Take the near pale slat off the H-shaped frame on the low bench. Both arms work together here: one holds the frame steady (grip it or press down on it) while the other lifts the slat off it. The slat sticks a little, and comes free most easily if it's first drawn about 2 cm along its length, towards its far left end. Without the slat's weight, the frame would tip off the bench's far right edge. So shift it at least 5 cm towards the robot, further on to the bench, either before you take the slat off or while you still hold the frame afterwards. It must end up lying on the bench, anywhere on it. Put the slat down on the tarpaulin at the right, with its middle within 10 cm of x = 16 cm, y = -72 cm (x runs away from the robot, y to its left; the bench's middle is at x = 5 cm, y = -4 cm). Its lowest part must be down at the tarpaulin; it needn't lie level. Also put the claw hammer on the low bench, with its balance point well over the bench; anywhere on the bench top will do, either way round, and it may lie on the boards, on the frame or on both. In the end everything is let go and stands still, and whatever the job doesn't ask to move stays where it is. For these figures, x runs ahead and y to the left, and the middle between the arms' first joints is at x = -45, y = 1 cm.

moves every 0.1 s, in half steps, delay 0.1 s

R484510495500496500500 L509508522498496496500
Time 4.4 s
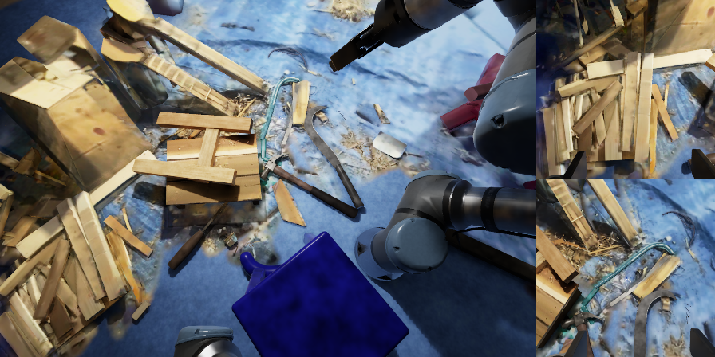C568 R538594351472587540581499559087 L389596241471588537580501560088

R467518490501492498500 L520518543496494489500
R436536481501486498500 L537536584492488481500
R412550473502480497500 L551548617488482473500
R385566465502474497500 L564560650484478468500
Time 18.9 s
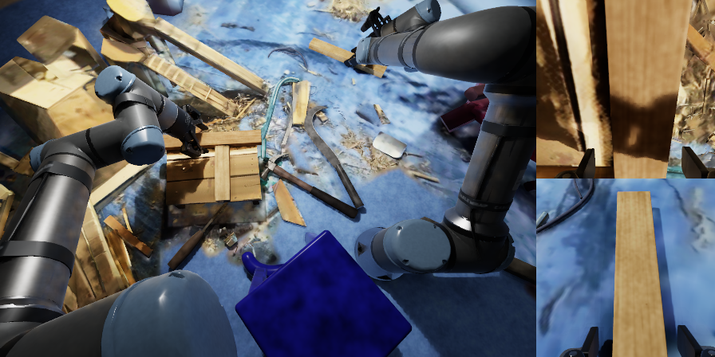C568 R581693457450581531553500585070 L451668349534593513495488599075

R519376429496500492500 L472364458501508508500
R500382394491500486500 L455360428502514514500
R468414357487500477500 L432378388503522520500
R439444330483500472500 L415396354503528525500
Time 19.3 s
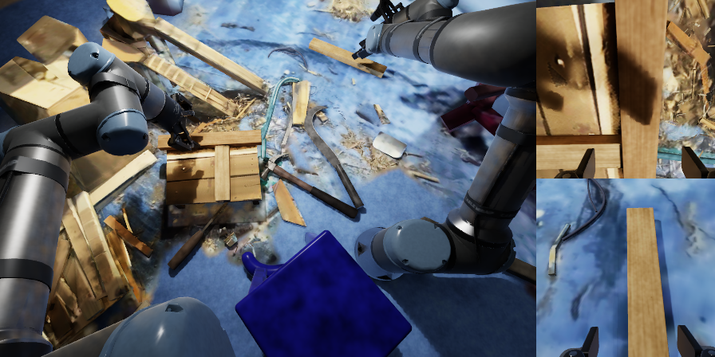C568 R584679450452583529553500585070 L448653345532594513498487599075

R418470314481500468495 L403414330503530530500
R408486304480500467495 L398424317501534531500
R403494300478500466493 L393430310502534534500
R403498298478500466490 L393432308502536534500
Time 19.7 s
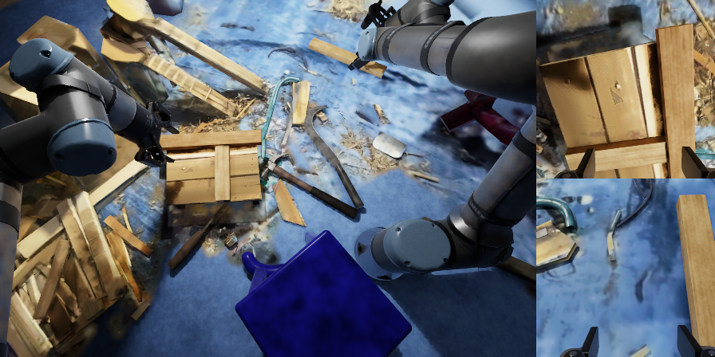C568 R575674429463590523553500585069 L437641327522597511512487598075

R403498298479500464494 L392434305502536534500
R403500298479500464500 L392436305502536534500
R403500298479500464495 L392436305502536534500
R403500298479500464500 L392436305502536534500
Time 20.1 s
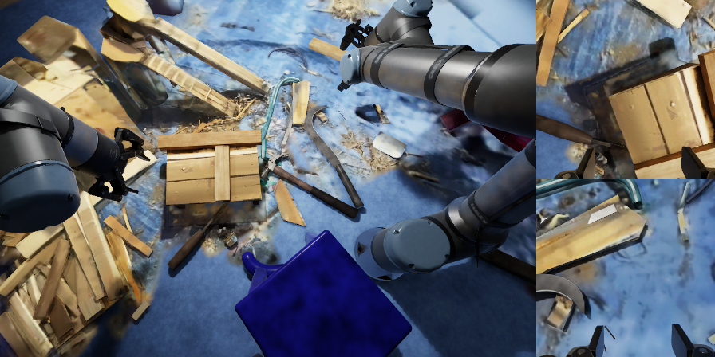C568 R563674404476596514553501585061 L424633303509599509528488595075

R403500298479500464500 L391436306502536534500
R403500298479500464500 L393436308502536534500
R403500298479500464500 L396438310500534533500
R402500299479500464500 L398440314501534531500
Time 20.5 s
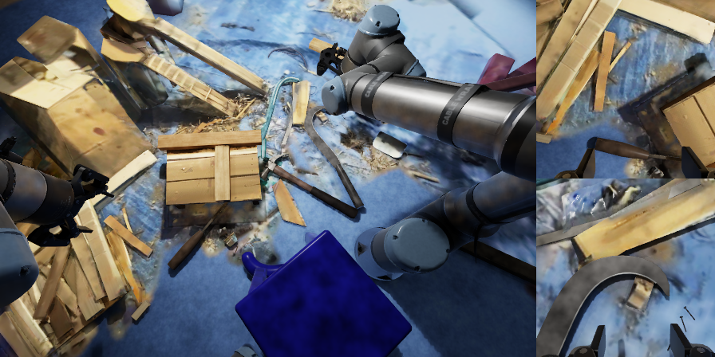C568 R551675380491599505553501585059 L410625280497599510544492590075

R402500299481500465495 L411448339501530528500
R403500300481500465495 L426456363500526523500
R406508307483500467494 L450470404499518517500
R410516315485500471490 L469482441500510510500
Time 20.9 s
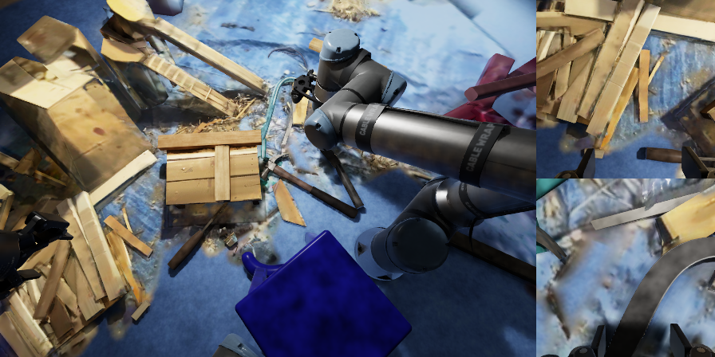C568 R538675356505600496553501585057 L399618260486598512555498583075

R417534336488500476500 L484490468501506506500
R422550355492500484500 L492496484
R433560381496500489500 L496498492
R442564401496500495500
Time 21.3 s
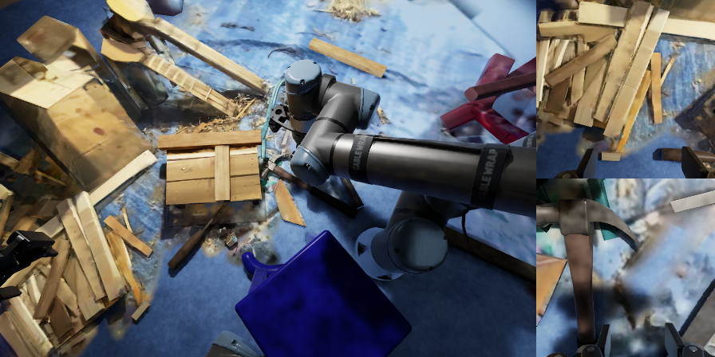C568 R528679335516598490553500585050 L396616255483598512558500581075

R459550431
R473534457
R485518476
R491508488
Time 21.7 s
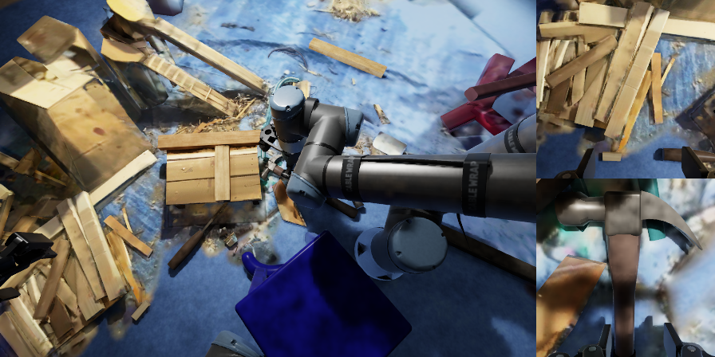C568 R522685326518598489553500585049 L396616254483598513558499581075

R496504495
R497502498
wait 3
R495510496500500500495
R493520492500500500495
